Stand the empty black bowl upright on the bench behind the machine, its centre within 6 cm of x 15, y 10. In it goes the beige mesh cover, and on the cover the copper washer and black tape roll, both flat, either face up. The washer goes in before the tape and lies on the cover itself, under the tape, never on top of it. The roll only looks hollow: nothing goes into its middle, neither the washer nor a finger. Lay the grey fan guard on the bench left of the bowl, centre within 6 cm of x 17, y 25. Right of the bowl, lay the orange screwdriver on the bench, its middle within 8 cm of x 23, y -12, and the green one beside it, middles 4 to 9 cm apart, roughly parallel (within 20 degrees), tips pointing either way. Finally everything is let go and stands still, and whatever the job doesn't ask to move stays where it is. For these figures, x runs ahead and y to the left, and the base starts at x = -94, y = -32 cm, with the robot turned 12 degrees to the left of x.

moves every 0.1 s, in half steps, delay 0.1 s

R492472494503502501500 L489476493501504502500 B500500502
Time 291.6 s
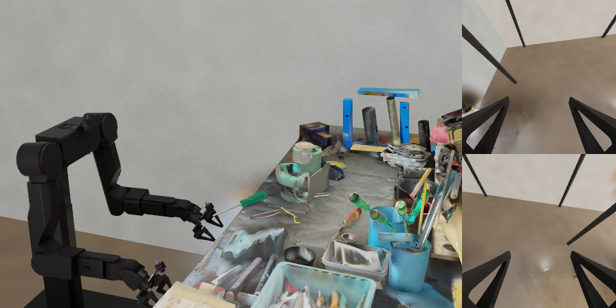C521 R445782640579551466469485406099e330760669 L482785770581555482469515406099e373760812

R486446488506506505500 L476454489501506504500
R481400479504508501500 L469412480497510499500
R473380468504510499500 L459398475497512499500
R473366467503510497500 L454390474499512498500
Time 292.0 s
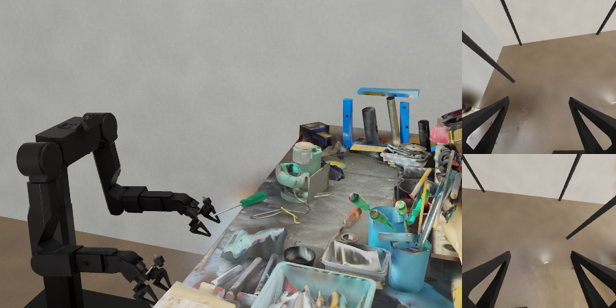C521 R439771638573560466466488407099e330759667 L476774767577559478463514408099e372760813

R477364467504510499500 L455386470498514501500
R479360467503510497500 L455386470497514499500
R477362465503510497500 L458382471499514496500
R473366467506510498500 L458378467497516497500
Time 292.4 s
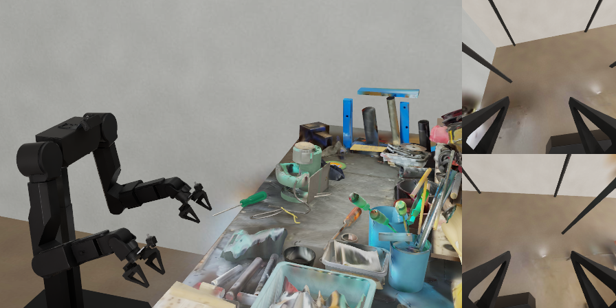C521 R433749632567566464460491409099e334757661 L466756761571564471454513412099e374759814

R473366468506510498500 L461376468497514497500
R473366468503510497500 L459378471497514497500
R473370468504510499500 L458380467497516497500
R472374469499508503500e446196192 L458382467497514497500
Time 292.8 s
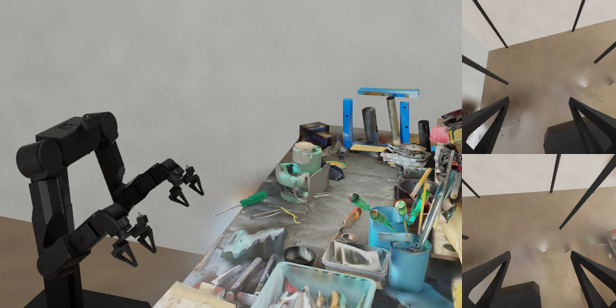C521 R430726628565569468453503412099e339739642 L458735756566567465445511418099e389751818

R452378458489508518500e453162245 L456384465495514497500e719306673
R445374458493510517500e471196346 L455392482514520491500e746220673
R455372464495508510500 L450392480513520494500e702210578
R472386484502506506500 L438392463506524500500
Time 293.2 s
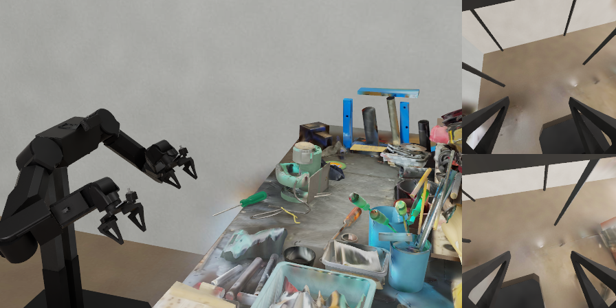C521 R421704620556574462447497415099e332693607 L452716750562567459441506420099e418722835

R471390482504508505500 L442392468506522498500
R465380469501510504500 L447398472503518497500e560312465
R464382465504512505500 L447402472504518499500
R468392464504514505500 L451394469499518498500
